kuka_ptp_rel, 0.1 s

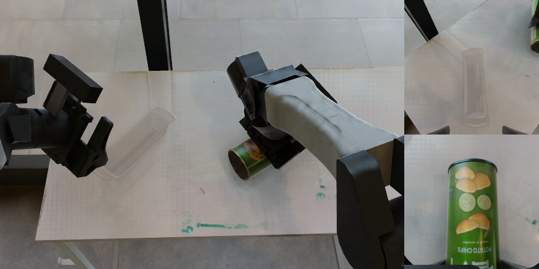R joints 20 130 101 -52 27 76, 448 -125 46, 30 -37 -88, -84 -54 -6, 65. L joints 1 98 72 -32 28 36, 401 202 133, 48 -46 -75, -68 -73 1, 74. Camera 42 8 763, 52 -1 -85, -1 -100 0

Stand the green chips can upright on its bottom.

R: PTP_REL {A1 -0.01, A2 -0.04, A3 0.01, A4 0.05, A5 -0.02, A6 -0.11}
R: GRIP(54.8)
L: GRIP(73.6)
